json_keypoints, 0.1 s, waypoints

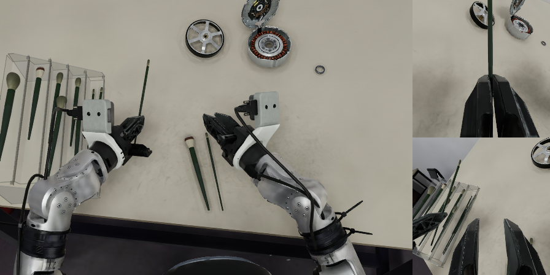R 383 -18 140, 82 54 -21, 35 -75 -56, 24. L 397 113 127, 78 -47 -41, -32 -87 37, 3. Camera 0 4 849, 44 -1 -90, -7 -100 -2
{"right": {"points": [285.1, -82.4, 165.6, 375.5, -1.4, 152.6, 390.9, -34.9, 127.7]}, "left": {"points": [303.1, 169.4, 176.5, 393.1, 103.3, 131.2, 400.7, 123.5, 122.6]}}

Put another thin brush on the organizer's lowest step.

{"right": {"points": [281.6, -70.4, 158.2, 373.4, 1.0, 121.2, 385.5, -38.5, 102.7]}, "left": {"points": [311.1, 176.6, 178.3, 404.7, 137.0, 113.7, 408.6, 156.3, 110.6]}}
